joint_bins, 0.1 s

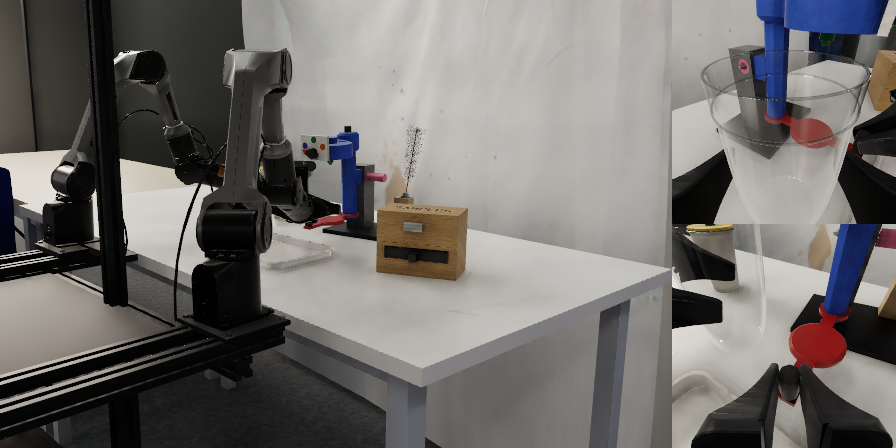R joints 34 119 -51 3 -41 -1, 395 23 67, 73 56 -39, 61 -79 0, 17. L joints -4 116 -42 49 -63 -17, 421 144 100, 70 -68 -25, -70 -71 -2, 85. Camera -523 -1103 349, 65 73 -20, 75 -66 0

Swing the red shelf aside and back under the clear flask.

128 128 128 127 128 129 0 128 128 128 128 128 128 113
